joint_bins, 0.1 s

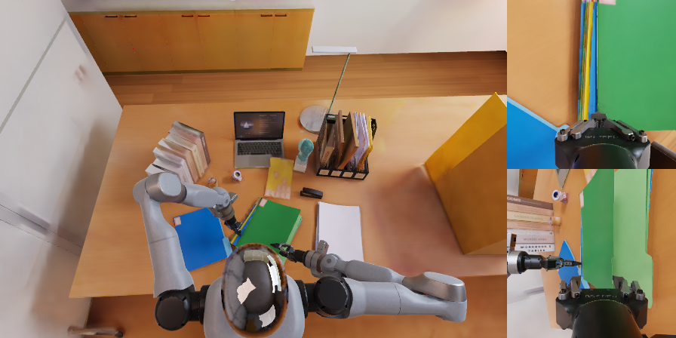R joints -157 3 63 136 131 1 1, 253 -119 119, 44 67 -59, -32 -50 -80, 61. L joints 138 75 -55 -95 -145 35 8, 348 44 47, -26 -29 -92, -49 -78 39, 0. Camera -83 11 1361, 53 -4 -85, -6 -100 1

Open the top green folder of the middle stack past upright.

135 128 136 134 140 124 139 151 129 120 127 136 141 135 148 0
